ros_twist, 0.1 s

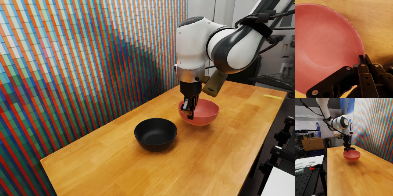R 486 237 101, 3 -11 -99, -27 96 -11, 5. Camera 177 685 454, 71 -55 -44, -64 -76 -8

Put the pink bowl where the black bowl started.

twist: {linear: {x: -0.002, y: 0.004, z: 0.001}, angular: {x: 0.00, y: 0.00, z: 0.00}}
gripper: {position: 0.000}
